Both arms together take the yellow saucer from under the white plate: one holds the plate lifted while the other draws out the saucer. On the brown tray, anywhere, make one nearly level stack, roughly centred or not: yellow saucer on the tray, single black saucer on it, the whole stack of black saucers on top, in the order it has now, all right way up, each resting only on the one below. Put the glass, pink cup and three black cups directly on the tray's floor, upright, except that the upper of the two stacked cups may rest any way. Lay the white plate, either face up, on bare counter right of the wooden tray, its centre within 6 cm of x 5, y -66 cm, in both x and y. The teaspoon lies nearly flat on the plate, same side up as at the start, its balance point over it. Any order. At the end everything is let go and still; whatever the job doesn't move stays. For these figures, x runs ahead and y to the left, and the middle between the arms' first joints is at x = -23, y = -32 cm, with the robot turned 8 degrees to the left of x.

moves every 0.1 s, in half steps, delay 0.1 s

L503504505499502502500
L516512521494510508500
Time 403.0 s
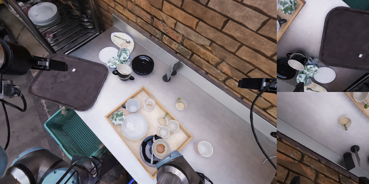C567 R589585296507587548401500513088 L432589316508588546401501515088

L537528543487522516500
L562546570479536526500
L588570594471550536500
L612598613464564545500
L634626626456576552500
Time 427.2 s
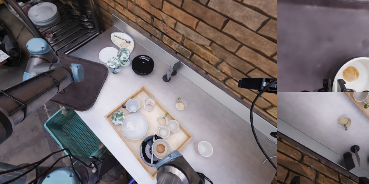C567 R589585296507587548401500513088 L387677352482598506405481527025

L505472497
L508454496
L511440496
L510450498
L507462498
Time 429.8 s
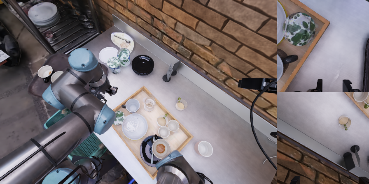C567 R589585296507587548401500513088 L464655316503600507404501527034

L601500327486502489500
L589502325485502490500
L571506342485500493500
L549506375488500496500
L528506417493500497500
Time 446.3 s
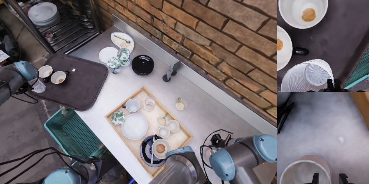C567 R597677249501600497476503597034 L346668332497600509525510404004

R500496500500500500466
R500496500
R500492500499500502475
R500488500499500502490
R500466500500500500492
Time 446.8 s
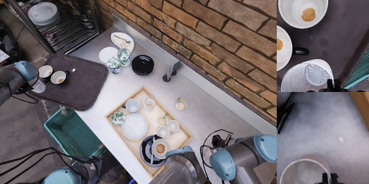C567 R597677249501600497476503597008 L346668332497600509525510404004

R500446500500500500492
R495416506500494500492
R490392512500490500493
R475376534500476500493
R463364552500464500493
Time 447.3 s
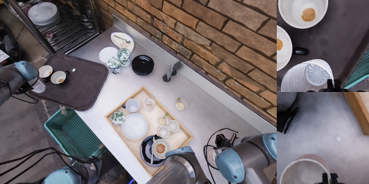C567 R597667250501600497474503597008 L346668332497600509525510404004

R450360568500452500493
R444356578500446500493
R441356583500442500493
R438356586500440500493
R438356586500440500493
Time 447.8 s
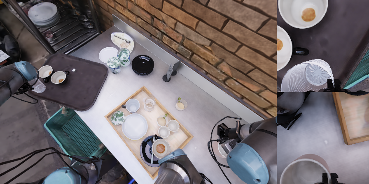C567 R590646260502600497453503588008 L346668332497600509525510404004

R437356588500440500493
R437356588500440500493
R437356588500440500493
R437356588500440500493
R437356588499440502493
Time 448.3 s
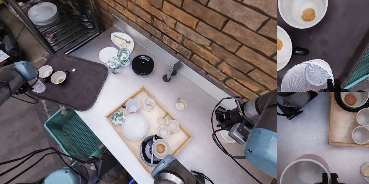C567 R582624273503600498428503570008 L346668332497600509525510404004

R452392566499454502493
R464426545499468502493
R477458525500480500493
R487480513500490500493
R492492507
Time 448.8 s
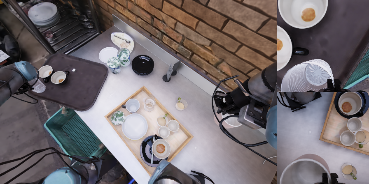C567 R575609282503600498415503553008 L346668332497600509525510404004

R496496505
R497500503
hold
hold
L502500501500500500530
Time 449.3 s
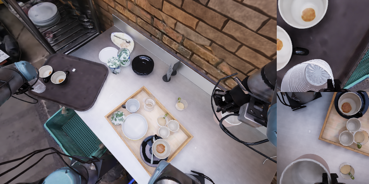C567 R574608282503600498414503551008 L346668332497600509525510404004

L502498501500500500530
L500494500500500500530
L500488500500500500530
L500470497500500500517
L501452496
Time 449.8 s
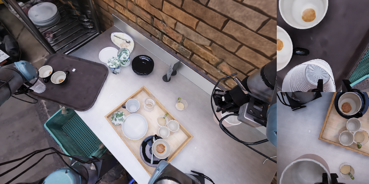C567 R574609283503600498414503551008 L346668333497600509525510404033

L488428496
L476410498
L455394502
L437384505
L447408506
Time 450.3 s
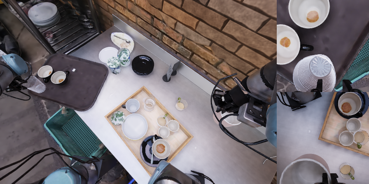C567 R574609282503600498414503551008 L344657333497600509525510404034

L461436504
L476464501
L487482500
L493492499
L497498500
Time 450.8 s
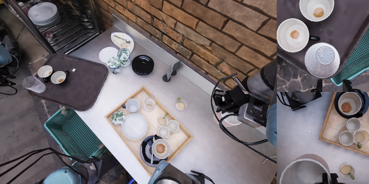C567 R575609282503600498414503551008 L338647333497600509525510404034

hold
L500504500
L503506500
L503506500
L503504500
L501504498
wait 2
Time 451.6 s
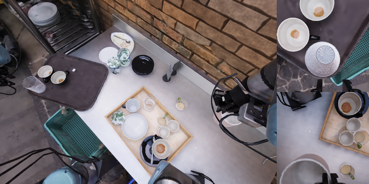C567 R575609282503600498414503551008 L338647333497600509525510404034

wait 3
R498500506500496500493
R490502522500486500493
R477504551500470500493
R455508584500450500493
R429514620499428502493
R395524652499410502493
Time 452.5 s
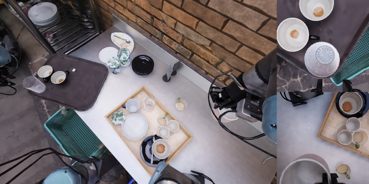C567 R572609287503600499409503542008 L338647333497600509525510404034

R354538678499392502493
R307556694499378502493
R336550653500402503493
R294566653500392503493
R250586645500384503493
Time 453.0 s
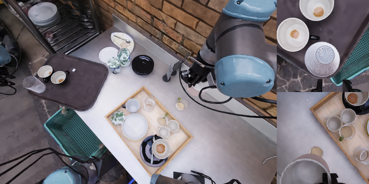C567 R552615312503600499401503490008 L338647333497600509525510404034

R289572612499406502493
R237594606499394502493
R297574570499422502493
R242598562499406502493
R299578539499428502493
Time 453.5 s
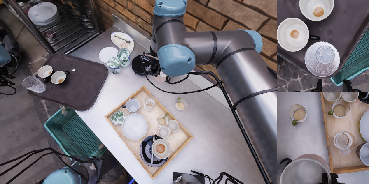C567 R519626330502600500419502442008 L338647333497600509525510404034

R238606525499410502493
R297584513499430502493
R238612494499412502493
R295588489500434500493
R244614463499418502493
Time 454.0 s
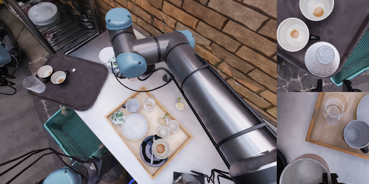C567 R486640335501600500449501414007 L338647333497600509525510404034

R304590465500438500493
R262614439499424502493
R319588447499442502493
R288608422499432502493
R276620402499428502493
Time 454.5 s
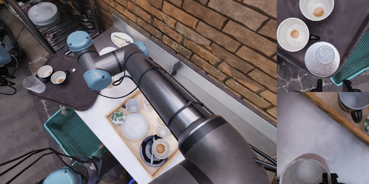C567 R453655329501600500483500401007 L338647333497600509525510404034

R319598416499440502493
R322600405499442502493
R348590408500448500493
R376574421502458501493
R414552441502470501493
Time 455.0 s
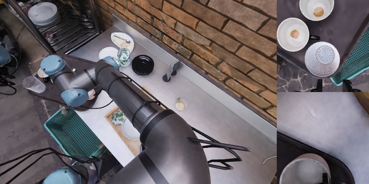C567 R426670317500600500514500401007 L338647333497600509525510404034

R446532462500482500493
R471518479500490500493
R484510487
R491506492
R494504495
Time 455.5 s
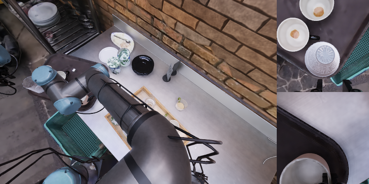C567 R418675311500600500524500403007 L338647333497600509525510404034

R495502496
R497500497
hold
hold
hold
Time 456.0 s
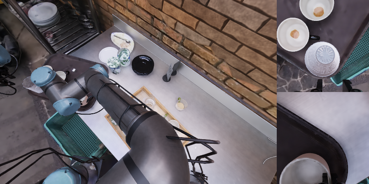C567 R417675311500600500525500403007 L338647333497600509525510404034

hold
R502498501500500500527
R502498501500500500527
R502494501500500500527
R502490501500500500527
R500474500500500500522
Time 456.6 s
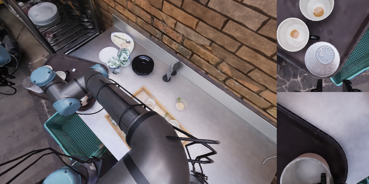C567 R417675311500600500525500403020 L338647333497600509525510404034

R502460501500500500506
R506438499
R510422498
R525408494
R538398492
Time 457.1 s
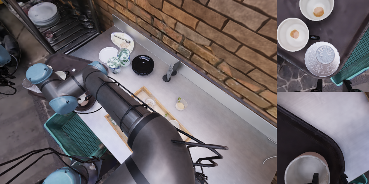C567 R418669310501600500525500403034 L338647333497600509525510404034

R535418495
R530442498
R521468499
R513484500
R509492502
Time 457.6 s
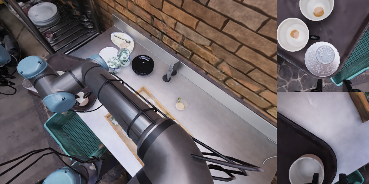C567 R421658309500600500525500403034 L338647333497600509525510404034

R507496503
R505498504
R505500504
hold
hold
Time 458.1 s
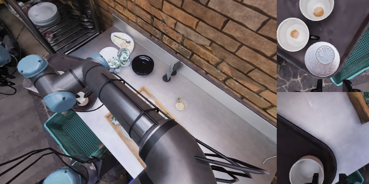C567 R422657309500600500525500403034 L338647333497600509525510404034

hold
R506500502499504502500
R532498508497514503500
R572496519496530505500
R621492525494550508500
R669492529490570510500
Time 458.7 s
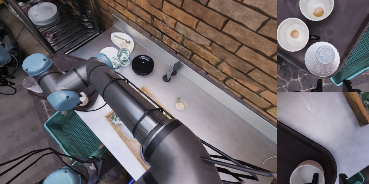C567 R426657310500600499519499402034 L338647333497600509525510404034

R713494523487588513500
R745500508486604514500
R767508487483618517500
R710508482487594513500
R712516460485600516500
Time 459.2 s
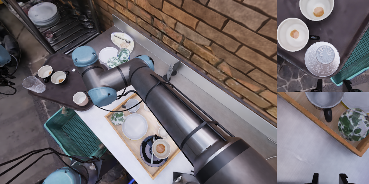C567 R458657313492600495474493404034 L338647333497600509525510404034

R712526437482608516500
R721538414479620519500
R718550388478630521500
R700560371477632522500
R670568362478630524500
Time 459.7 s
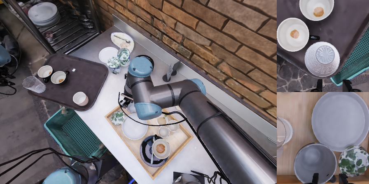C567 R492661304479598494426480435034 L338647333497600509525510404034

R639572363480622522500
R606574372481612521500
R576570387484596520500
R551560408486578517500
R533546434490556512500
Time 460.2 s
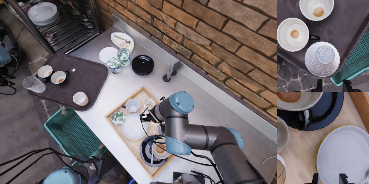C567 R513671284466594501406467492034 L338647333497600509525510404034

R518530458494536508500
R509518476496522505500
R504508488499512502500
R502504494
hold
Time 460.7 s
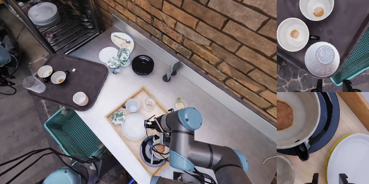C567 R516676277463593505408463511034 L338647333497600509525510404034

hold
hold
hold
hold
R496504499500498500482
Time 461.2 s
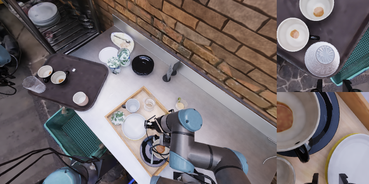C567 R516676277463593505408463513034 L338647333497600509525510404034

R493508499500498500482
R491510498499498502482
R490512497
R488512496499498502490
R488512496
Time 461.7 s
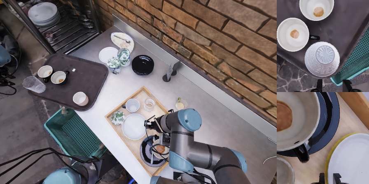C567 R516677277463593505408463513016 L338647333497600509525510404034

R490510497
R491510498
R491510498
R493510497
R493508497
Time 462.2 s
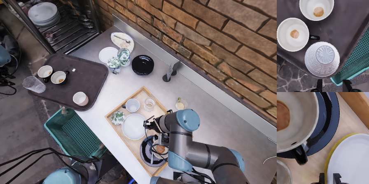C567 R515678277463593505408462513016 L338647333497600509525510404034

R493508497
R494508498
R494508498
R494508498
R494508498
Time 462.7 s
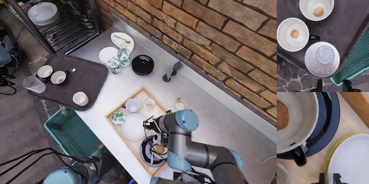C567 R514679277463593505408462513016 L338647333497600509525510404034

R491508498
R491508498
R491508498
R494508498
R494506498
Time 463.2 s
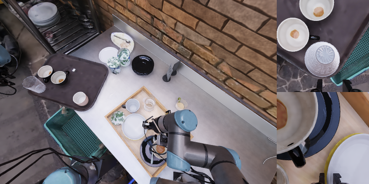C567 R514680277463593505408462513016 L338647333497600509525510404034

R495504496
R495502496
R497502497
R497502497
hold
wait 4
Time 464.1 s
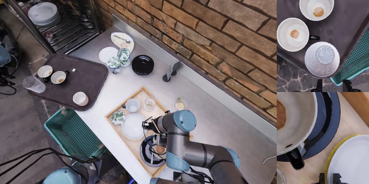C567 R513681277463593505408462512016 L338647333497600509525510404034

hold
R500498500500500500484
R500498497500500500484
R500498497500500500484
R498498496
R503496497500500500490 L504496498
